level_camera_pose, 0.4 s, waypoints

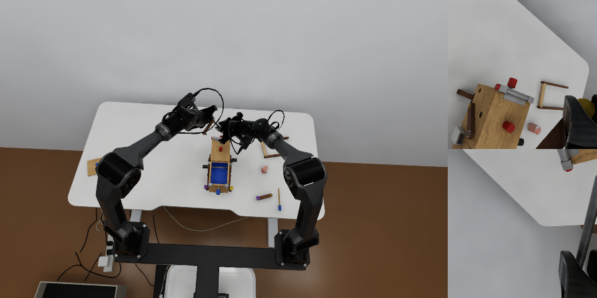R 7 902 575, -60 64 48, -52 13 -84, 17. L -37 866 593, 41 75 52, 74 -61 28, 16. Camera 1200, 2 89 46, 100 -2 0
R502725394440564548448513416017 L491717398541575552574439528016

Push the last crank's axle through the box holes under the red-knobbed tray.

R506721390439564548447513416018 L491717398541574553574439528000
